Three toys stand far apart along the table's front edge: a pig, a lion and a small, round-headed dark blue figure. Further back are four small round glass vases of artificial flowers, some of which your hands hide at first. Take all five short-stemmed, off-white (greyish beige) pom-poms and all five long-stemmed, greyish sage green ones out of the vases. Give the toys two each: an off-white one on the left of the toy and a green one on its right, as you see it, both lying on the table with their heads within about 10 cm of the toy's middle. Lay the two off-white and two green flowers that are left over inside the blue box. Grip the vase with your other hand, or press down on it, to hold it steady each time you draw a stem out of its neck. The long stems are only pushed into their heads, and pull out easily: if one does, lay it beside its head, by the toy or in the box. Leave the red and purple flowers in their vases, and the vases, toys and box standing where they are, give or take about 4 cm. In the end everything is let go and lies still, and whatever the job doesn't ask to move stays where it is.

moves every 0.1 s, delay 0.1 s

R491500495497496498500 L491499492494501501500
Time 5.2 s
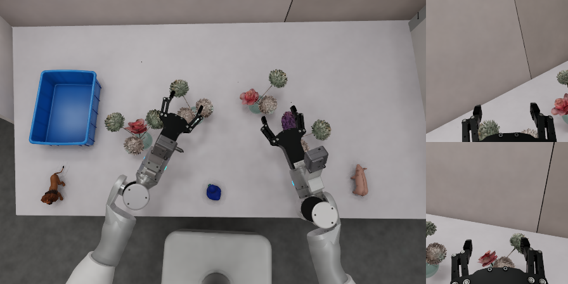C575 R541674315467491594594494533073e582685179 L484674325544494590588522459072e417685193

R482501490493491496500 L482498484488501503500
R476498486491488494500 L475494479486501504500
R474497485491487494500 L474493476485502504500
R473496485492487494500 L472493475484502505500
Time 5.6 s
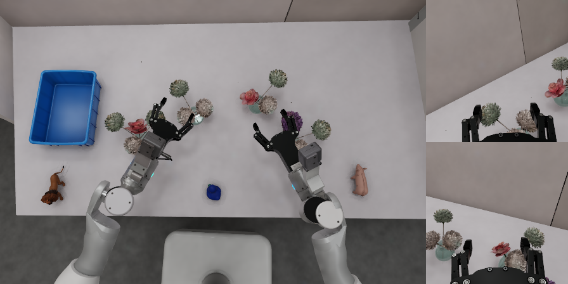C575 R532675310453506588588493548073e586683180 L476674317546516588586516452072e409683190

R473497485491487494500 L472492476484502505500
R473496485491487494500 L472491476484502505500
R474496486492487494500 L471492476484501505500
R474497486492487494500 L472491478485501505500
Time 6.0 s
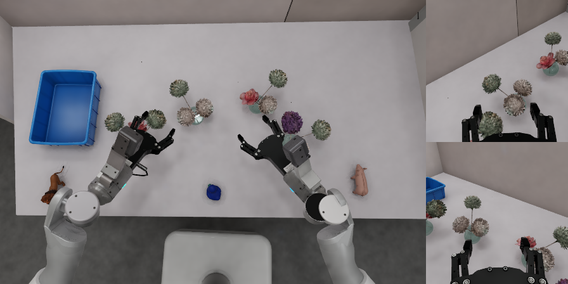C575 R520675304437525574575495566073e591680187 L463673306546544577583508445072e399676189

R477497488493489494500 L476491481487501504500
R484496492495492496500 L482492488492501503500
R486496493496493497500 L486494490493501502500e483483503
R487498493496494497500 L487496490493501502500e482481503
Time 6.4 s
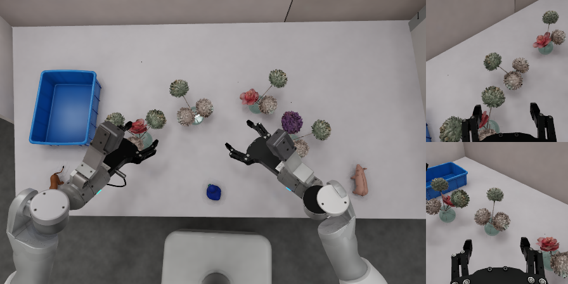C575 R514675300431534564567496574073e592678193 L457672300546556569582503443072e394671190

R489498494496495498500 L486496493494500503500
R491499495497496498500 L490497493495500502500
R493499497498496498500 L492497495496500501500e487484501
R494500497498497499500 L493497495497500501500e484481500
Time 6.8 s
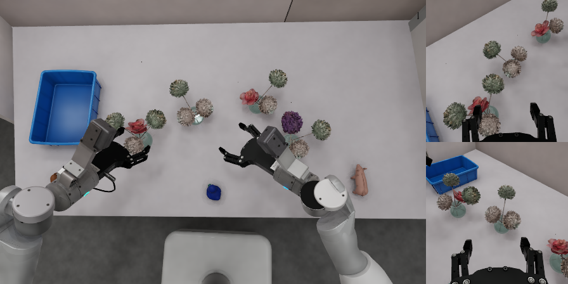C575 R509674298428539558562498578073e592677197 L453671297545562564582501442072e389666191

R497500499 L493499498
R496501498499498499500 L496500498498500501500
R494500497498497499500 L496500496497501501500
R494500497498497499500 L495499496496501501500e486479500
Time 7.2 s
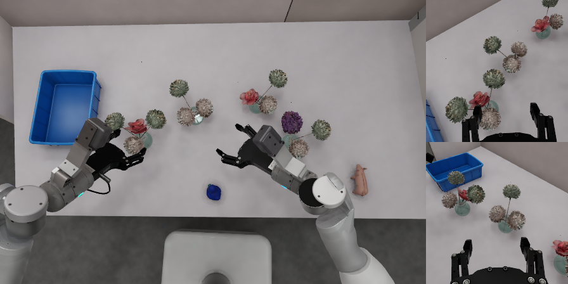C575 R508674297427541554559499580073e592676199 L451670295544566561581500442072e384660191

R496500498 L496499497e485477499
R498501499 L494500500
hold
hold
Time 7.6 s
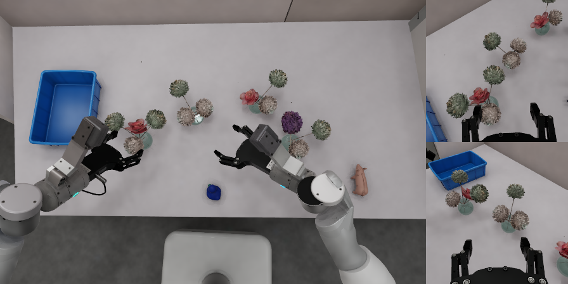C575 R507675297426542554559499581073e592676201 L450670295543567560581500442072e381655191

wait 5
R491508500499499500500
R483516501
R477522501500498500500
R475525501501497501500
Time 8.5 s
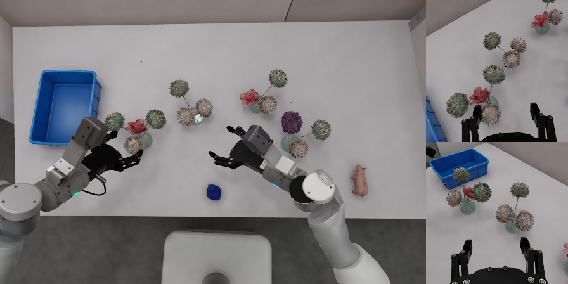C575 R501680297425542552557500582073e589677201 L450670295543567560581500442072e381655191

R474526501501496502500
R474526501500496501500
R473526501500497501500
R473525501500496502500
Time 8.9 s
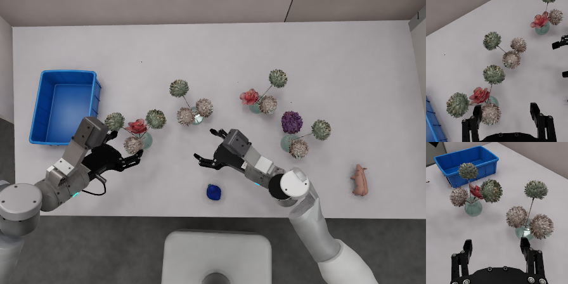C575 R489691298421539548552500585073e583679203 L450670295543567560581500442072e381655191

R474526501500496501500
R474526502501496501500
R473525501501496502500
R474527501500497501500
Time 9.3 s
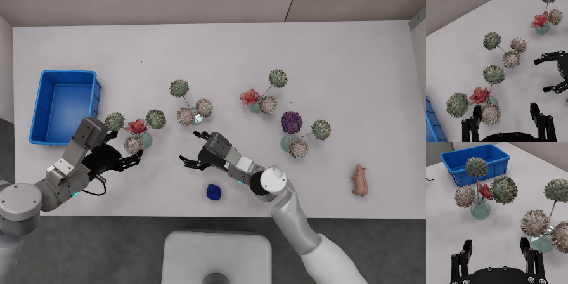C575 R478701299418536544547500588073e576681206 L450670295543567560581500442072e381655191

R474526501500497501500
R474525501500497501500
R485515501
R487513501
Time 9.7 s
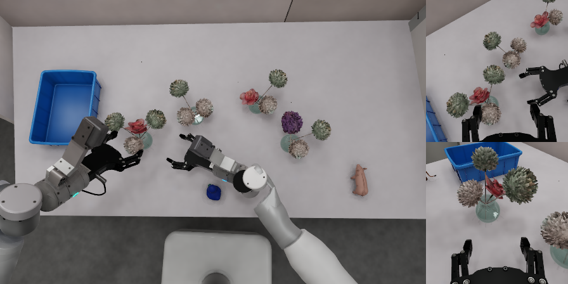C575 R469710300416535542544500590073e569682209 L450670295543567560581500442072e381655191

R485513503501499500500
R484515501
R491510501
R492508501
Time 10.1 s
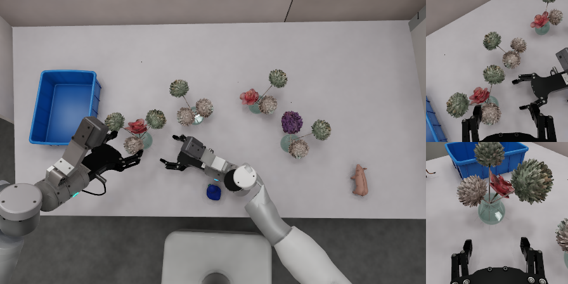C575 R464714301416535541543500590073e565682210 L450670295543567560581500442072e381655191

R493507502
R493506501
R494505501e498496507
R494505501e499496508
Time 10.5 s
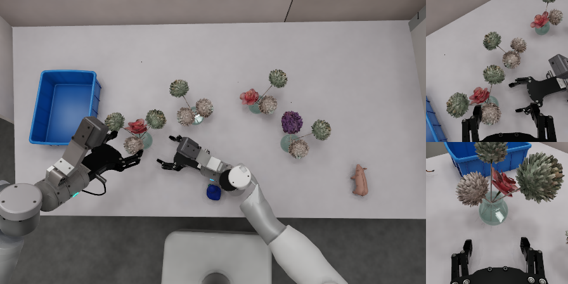C575 R461717301415534541544500590073e563681212 L450670295543567560581500442072e381655191

R496506502
R496506502
R496503501
R498501501
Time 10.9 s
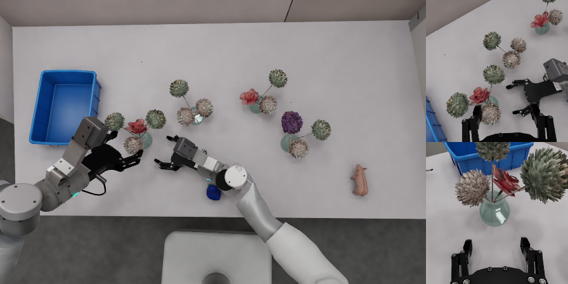C575 R460718301416535541543500590073e562681213 L450670295543567560581500442072e381655191

hold
hold
hold
R496500502 L496511502499498499494
R491500504 L491521504499497498494
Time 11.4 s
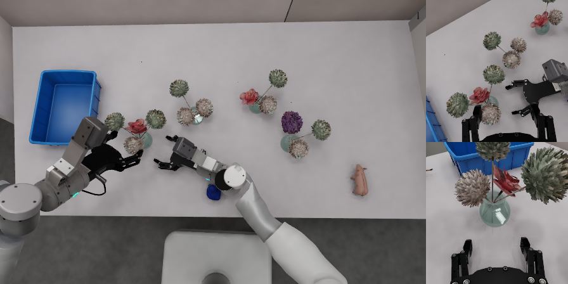C575 R459719302416535541544500590073e560680214 L449672295544567560582499442071e381655190

R488500505 L486530504497494497500e494494486
R487500506 L483533503496491495500e495495485
R486500507 L482536501495490495500
R484501507e488491514 L484536500495489494500
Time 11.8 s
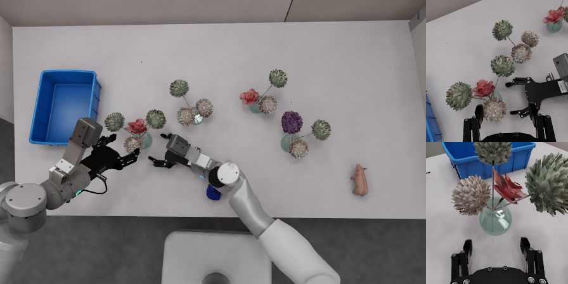C575 R454719304416535541544500590073e556679217 L443684297541567562587491452068e380656185

R484502507e488489515 L490535503496490494500
R486503507 L495533504497491494500e506511495
R491501505 L498522503498495496500e502504498
R493501503 L501519503498498499500
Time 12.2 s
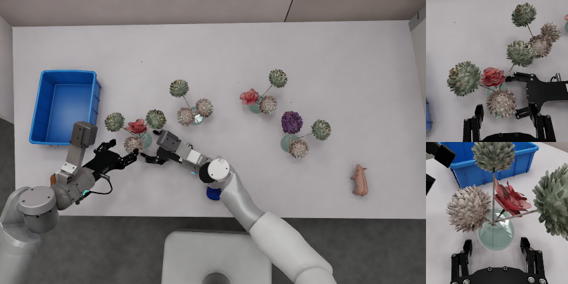C575 R448719307416535541544500590073e551676221 L440697299538567564591482463068e383661183

R493502503 L503517506499498499500
R493501503 L505515506
R494501503e497492509 L503511506500498499500
R496501502e499492509 L503508504
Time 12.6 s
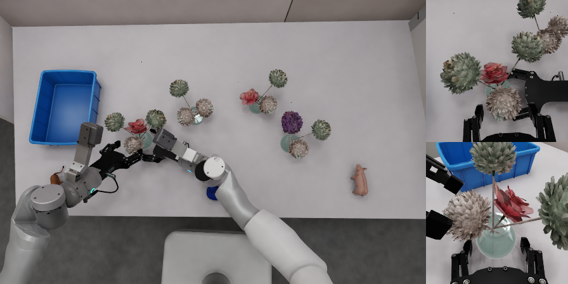C575 R445720308415534541544501590073e548674222 L442702300538567564592481465068e385663183

R498501502 L502507504
R499502502 L502506504
R497501502 L502505504
R497500501 L503505503
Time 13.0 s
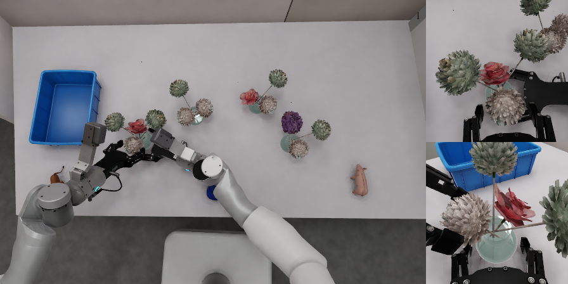C575 R444720309416535541544500590073e547672225 L443706302538567564592481466068e386665184

R497500501 L503505504
R498500501e500494506 L502503503
Re501495506 L501501502
hold
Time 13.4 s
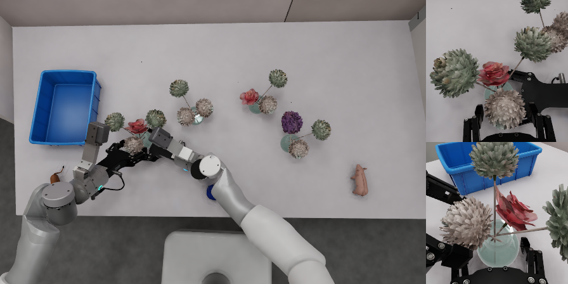C575 R443720309415535541543500590073e547671226 L443707302538567564592481466068e387665185

hold
hold
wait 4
R500500500500499501475 L500499500500500500460
R500500500500499501475 L500500500500500500460
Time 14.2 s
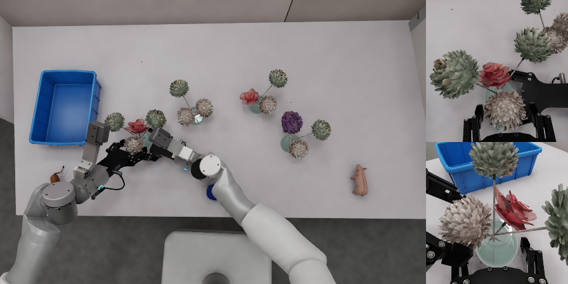C575 R444720309415534540543500590062e547671226 L443707302538567564592481466053e387665185

R500501500500500500484 L500500500500500500463
R499500500500500500488 L500500500500500500469
R499500499500500500488 L500500500500500500469
R499500499500500500488 L500500500500500500469
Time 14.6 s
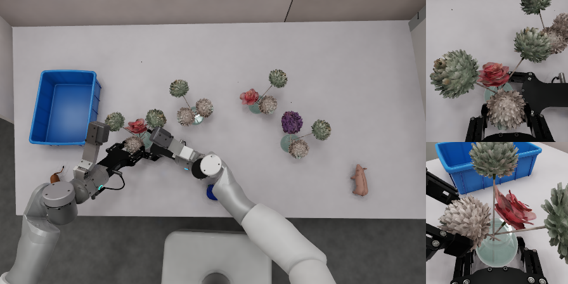C575 R444720309415534541543500590060e547671226 L443707302538567564592481466051e386665184

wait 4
L497491493
L495482485
L493478484
L494481486
L495484489
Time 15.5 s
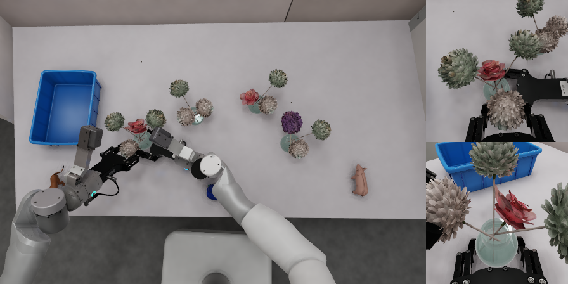C575 R444720309415534541543500590060e547671226 L441699296538567564592480466051e383661180

L496487491
Re503495506 L497489493
Re503495506 L498492495
R502501501 L498493496
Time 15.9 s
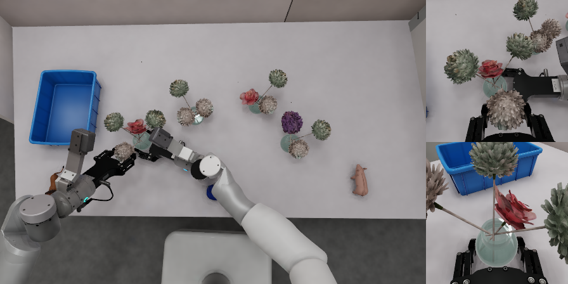C575 R443720309415534540543499590060e547670227 L440695294538567564592480466051e381659178

R502500502 L498493497e494490499
R502500502 L498493498e493489500
L498494497
L500494497
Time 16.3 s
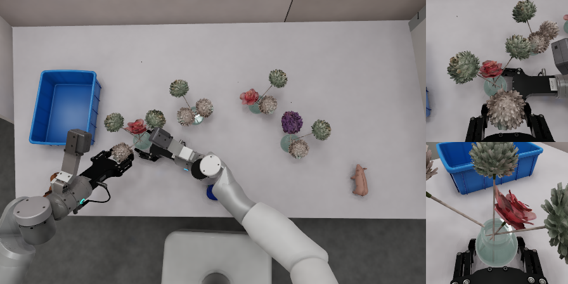C575 R443720309415534540543500590060e548670227 L440692293538567564592480466051e380657177

L500496498
hold
hold
hold
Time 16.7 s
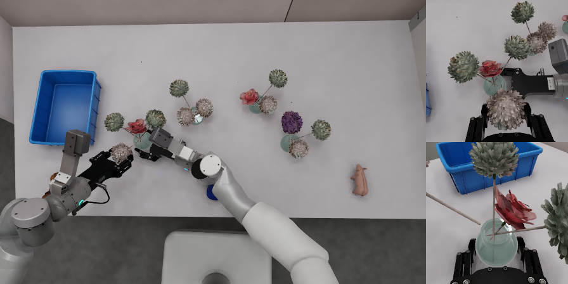C575 R444720309415534541543500590060e548670228 L440691293538567564592481466051e379655176

hold
L489495497
L478490495501501500490
L468490494503501501490
L463495493504501502490
L462500492504501501490
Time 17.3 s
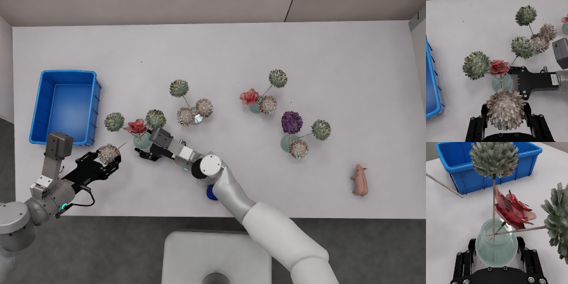C575 R444720309415534541543500590060e548670228 L429687291539564566591483463051e377650171

L462502492504501501490
L462504492504500501490
L462504492505501500490
L462505492505501500490
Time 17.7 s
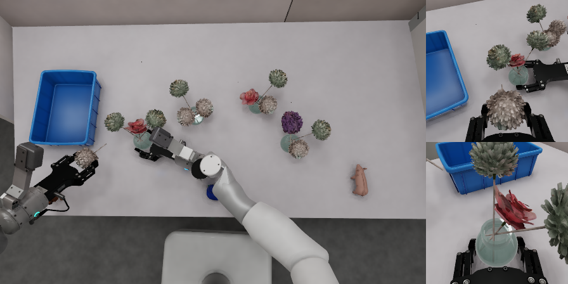C575 R444720309415534541543500590060e548670228 L415687288541559569590486458051e377648162

L460506493505500501490
L462507493505501501490
L462508493505501501490
L462509493505501500490
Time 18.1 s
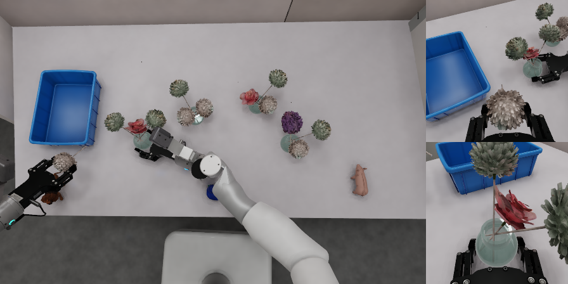C575 R444720309415534541543500590060e548670228 L400689286543553573589491455051e378648158

L462509493505501500490
L462511493505501501490
L462512493505501501490
L464514493505501501490
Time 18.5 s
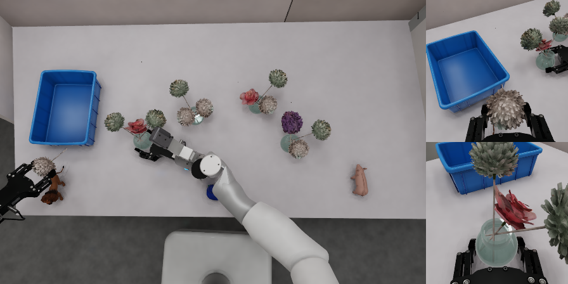C575 R444720309415534541543500590060e548670228 L386692283545547576587495452051e378648158

L465514494505501501490
L467518494504501500490
L467520495503501500490
L472525495502500501490
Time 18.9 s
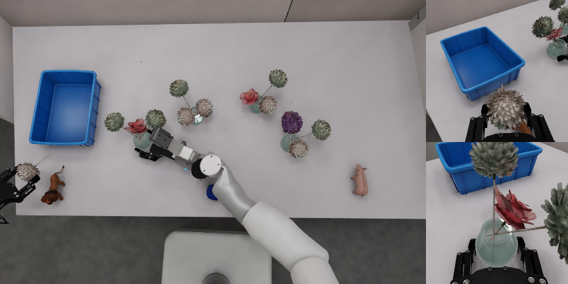C575 R444720309415534541543500590060e548670228 L373699281547542578586499449051e378650162

L477527496502500501490e503514519
L487519497e503512513
L493517500
L497518500
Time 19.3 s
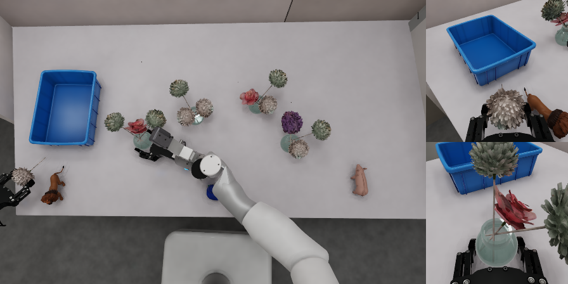C575 R444720309415534541543500590060e548670228 L366707280546541579586501449051e379654168

L499521498
L499515499
L500512500
L501511500
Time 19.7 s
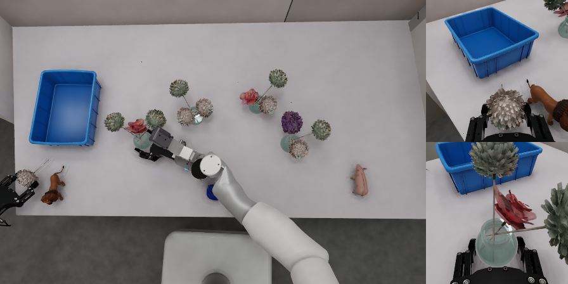C575 R444720309415534541543500590060e548670228 L366713280546541579586500449051e380657171

L502510499
L502509499
L501508500e499499504
L501508500e499498504
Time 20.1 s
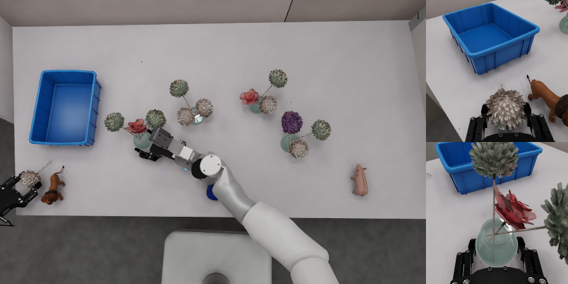C575 R444720309415534541543500590060e548670228 L366717280546540579586500449051e381658172

L501508499
L501506499
L501504499
L501503499
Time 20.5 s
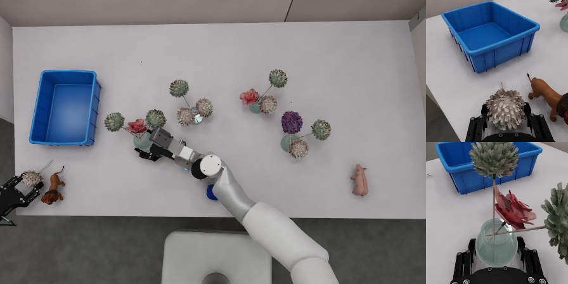C575 R444720309415534541543500590060e548670228 L366718280546541579586500449051e381658173

L501503499
L501503499
L501502499
L500502499
hold
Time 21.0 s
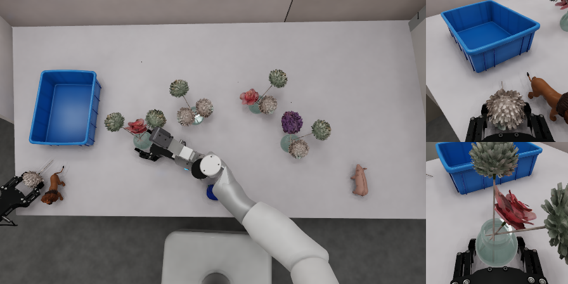C575 R444720309415534541543500590060e548670228 L366719280546541579586500449051e381658173

hold
hold
hold
L500499500500500500517
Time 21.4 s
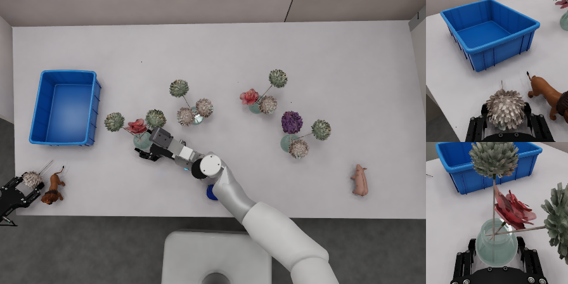C575 R444720309415534541543500590060e548670228 L366719280546541578586500449051e381658173

L500499500500500500517
L500499500500500500514
hold
L498487498
